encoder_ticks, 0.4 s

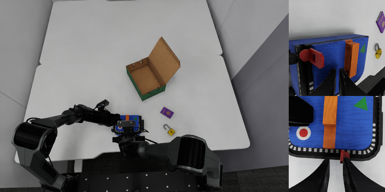R joints 74 114 -65 -41 43 104, 201 33 58, 45 4 -89, 0 -100 -5, 16. L joints -17 106 -45 -71 41 43, 268 77 60, 2 -68 -73, -1 -73 68, 3. Camera -21 -36 939, 44 -2 -90, -5 -100 -1
2887,3348,1313,1577,2537,3229,16,1856,3253,1535,1236,2520,2536,3

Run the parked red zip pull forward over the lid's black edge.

2891,3343,1270,1606,2614,3202,16,1851,3160,1514,1423,2584,2321,30
